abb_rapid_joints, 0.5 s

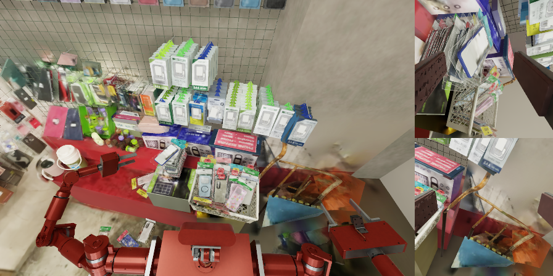R joints 144 32 -51 -109 126 98 19, 182 -487 548, 93 -2 -37, 10 -95 29, 94. L joints 30 25 -54 -87 -117 58 -38, 502 442 330, 61 -71 -34, 5 -39 92, 61. Camera -79 6 1198, 66 1 -75, 3 -100 2
T_ROB_R: MoveAbsJ [143.7,32.5,-50.6,-109.5,126.5,98.4,19.5], vmax, fine, tool0;
T_ROB_R: g_MoveTo 94.0;
T_ROB_L: MoveAbsJ [29.8,24.7,-54.3,-87.3,-117.3,57.6,-37.8], vmax, fine, tool0;
T_ROB_L: g_MoveTo 61.3;

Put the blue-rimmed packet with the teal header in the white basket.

T_ROB_L: MoveAbsJ [38.1,40.3,-61.0,-59.5,-132.8,69.9,-11.4], vmax, fine, tool0;
T_ROB_L: g_MoveTo 53.6;
